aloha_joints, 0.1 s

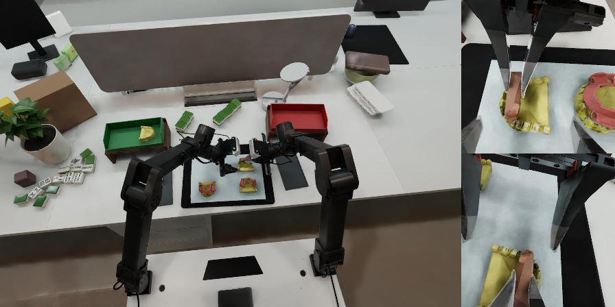R joints 8 119 77 -27 -54 -76, 409 -107 52, 10 83 -55, 99 -1 17, 14. L joints -29 128 95 -26 43 50, 397 -53 57, -3 -78 -62, -100 2 2, 77. Camera -86 -1 887, 53 -3 -84, -9 -100 -2
[-0.512, 2.235, 1.658, -0.460, 0.753, 0.869, 0.87, 0.138, 2.072, 1.346, -0.470, -0.947, -1.335, 0.15]

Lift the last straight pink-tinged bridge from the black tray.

[-0.475, 2.100, 1.538, -0.432, 0.707, 0.759, 0.88, 0.139, 2.069, 1.340, -0.446, -0.948, -1.332, 0.11]
